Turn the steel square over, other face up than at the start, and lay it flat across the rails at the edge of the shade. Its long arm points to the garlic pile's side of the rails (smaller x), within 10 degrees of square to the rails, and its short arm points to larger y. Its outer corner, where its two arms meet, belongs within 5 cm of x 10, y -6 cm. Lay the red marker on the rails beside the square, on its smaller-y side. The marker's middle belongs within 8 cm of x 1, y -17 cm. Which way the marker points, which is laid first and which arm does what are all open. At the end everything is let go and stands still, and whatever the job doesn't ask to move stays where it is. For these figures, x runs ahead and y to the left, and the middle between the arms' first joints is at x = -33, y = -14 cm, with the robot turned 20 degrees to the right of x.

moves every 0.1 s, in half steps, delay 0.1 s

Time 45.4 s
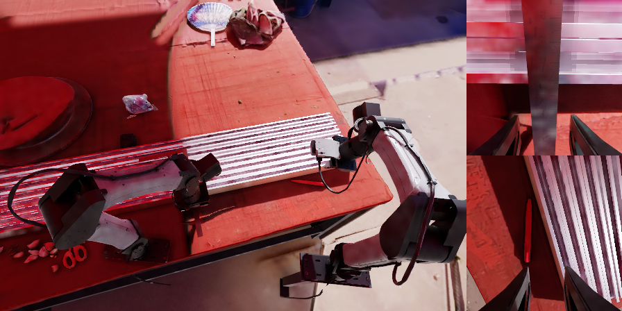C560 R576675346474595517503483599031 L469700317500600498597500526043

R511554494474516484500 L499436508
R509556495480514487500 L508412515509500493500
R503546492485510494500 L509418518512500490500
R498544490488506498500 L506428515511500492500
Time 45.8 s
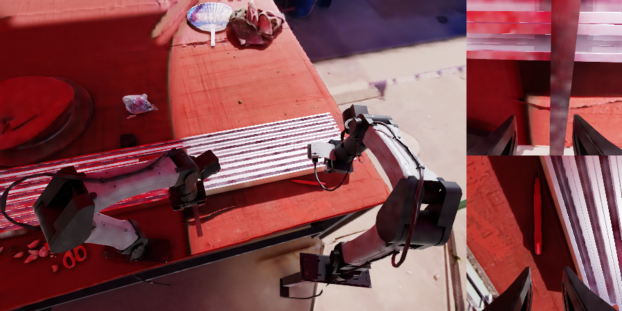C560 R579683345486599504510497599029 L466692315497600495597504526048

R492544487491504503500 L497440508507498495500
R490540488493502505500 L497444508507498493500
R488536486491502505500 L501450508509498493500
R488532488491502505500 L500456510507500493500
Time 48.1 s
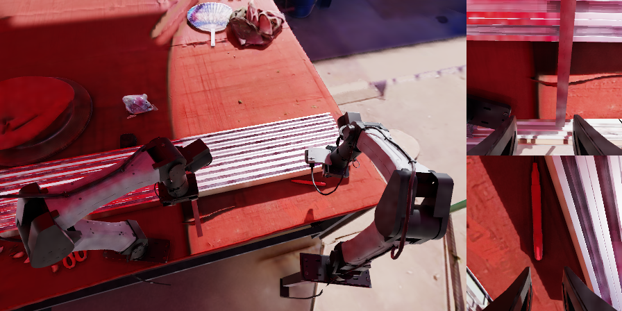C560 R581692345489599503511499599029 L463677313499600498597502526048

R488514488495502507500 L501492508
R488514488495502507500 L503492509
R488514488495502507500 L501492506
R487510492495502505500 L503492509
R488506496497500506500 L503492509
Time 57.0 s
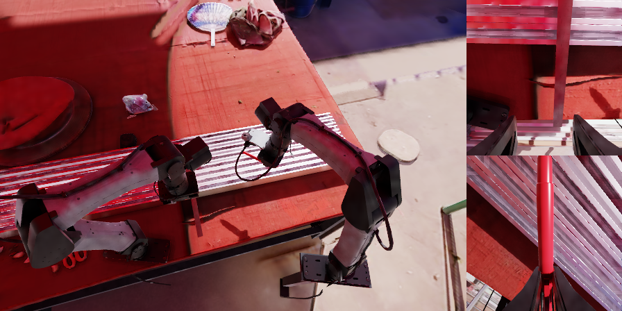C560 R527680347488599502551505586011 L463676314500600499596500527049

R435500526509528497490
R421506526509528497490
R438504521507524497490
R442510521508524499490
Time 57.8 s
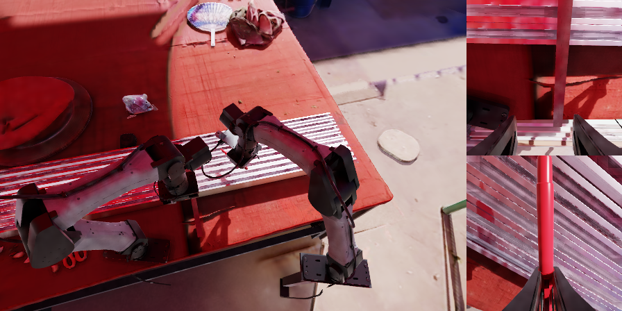C560 R506689350491600502566505575011 L463676314500600499596500527049

R454534523510512500490
R460532522510508500490
R471528516509506497490
R479516515510504500490
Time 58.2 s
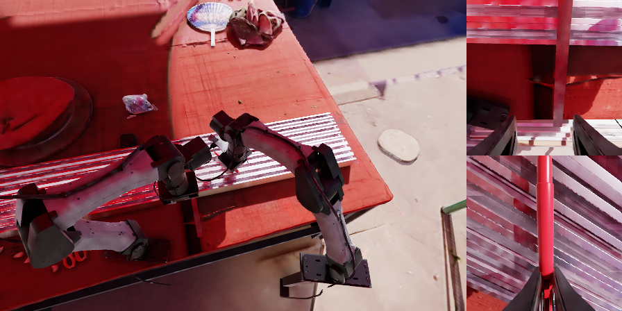C560 R500697351491600503570504572011 L463676314500600499596500527049

R488508514510504500490
R495508509507502497490
R499508504505502495490
R499508504505502495490
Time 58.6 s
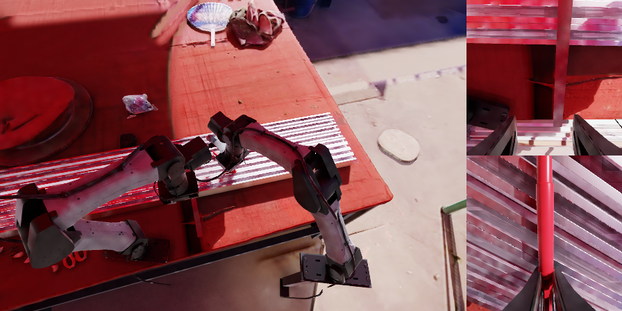C560 R498698352489599505570504571011 L463676314500600499596500527049

R499508506505502495519
R499508506505502495519
R499506506505502495518
R503504507505502495500
R505498509505502495505
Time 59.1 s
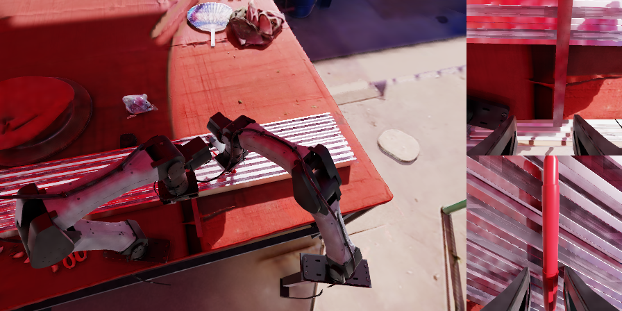C560 R497698352489599505570504571031 L463676314500600499596500527049

R505490509505502495500
R507464505505502495508
R510438502505502495507
R512408500508502499511
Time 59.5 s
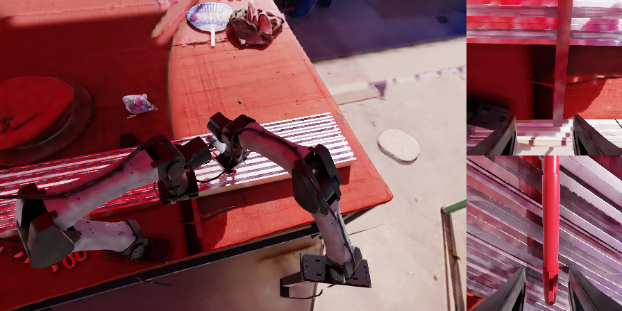C560 R499697351491600503570504571039 L463676314500600499596500527049

R514388498512502502509
R517384495514502504505
R514376498519502507500
R507396507521502509500
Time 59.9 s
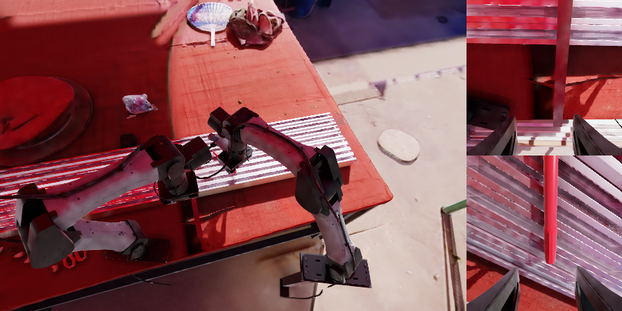C560 R502688347495600499570504571049 L463676314500600499596500527049

R502422510519502507500
R503446509516502504500
R503454509514502504500
R503454509514502504500
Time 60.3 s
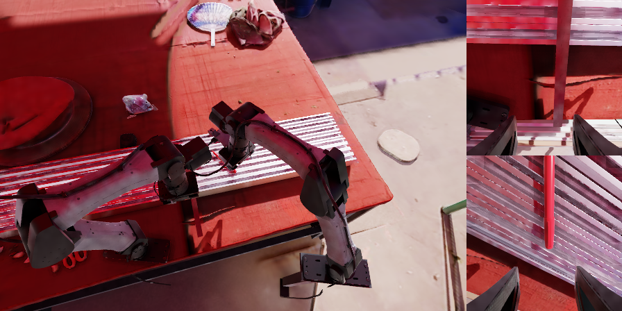C560 R502682347493600502570504571049 L463676314500600499596500527049

R503456509512502504500
R503454509512502504500
R503454509514502504500
R501454508514502504500
R503456509514502504500
R501456508514502504500
R503456509514502504500
R503456509514502504500
R501456508514502504500
R503456509514502504500
R503456509514502504500
R503456509514502504500
R501456508514502504500
R503456509514502504500
R501458508512502504500
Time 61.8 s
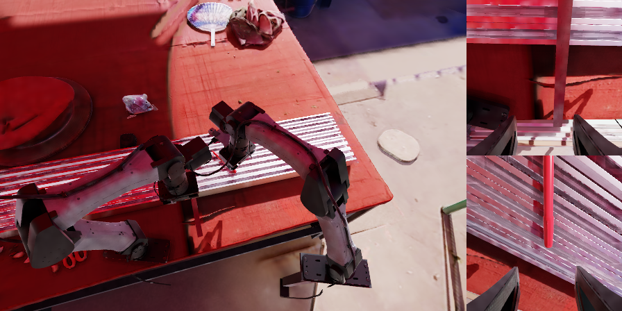C560 R502682347493600502570503571049 L463676314500600499596500527049

R501464508510502504500
R499466508510502504500
R501466506510502504500
R501466506510502502500
R501468506510502502500
R499466506510502504500
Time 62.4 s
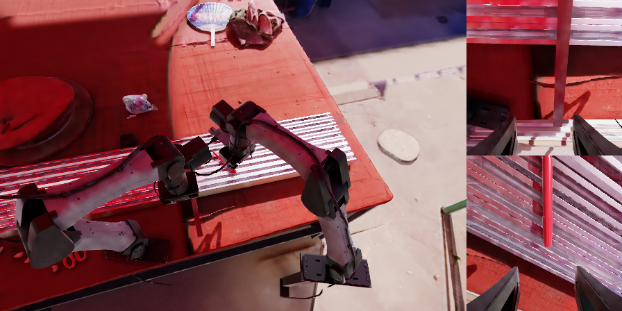C560 R503681348493600503570503571049 L463676314500600499596500527049

R499466506510502504500
R499466506510502504500
R499468506510502504500
R499466506510502504500
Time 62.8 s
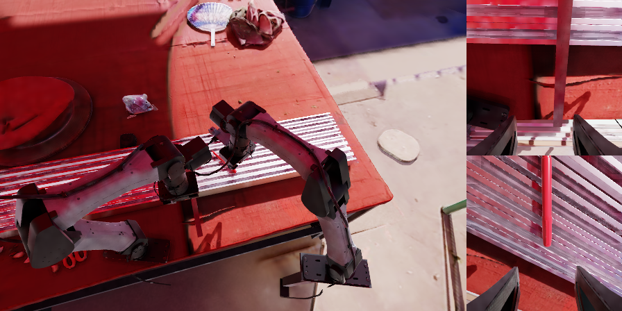C560 R503681348493600503570503571049 L463676314500600499596500527049

R499468506510502504500
R499468506510502504500
R499468506510502504500
R499468506510502504500
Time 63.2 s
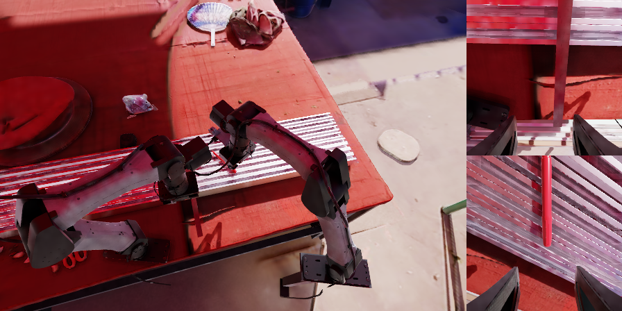C560 R503681348493600503571503571049 L463676314500600499596500527049

R499468506510502504500
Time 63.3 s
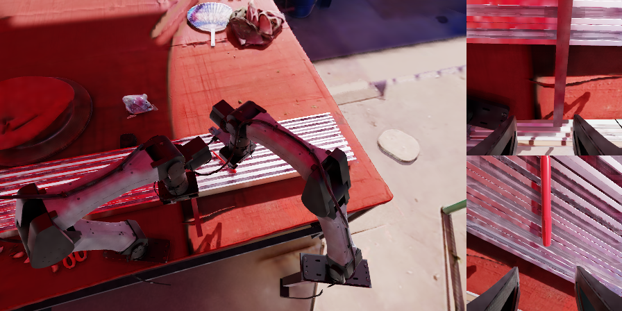C560 R503681348493600504571503571049 L463676314500600499596500527049

done
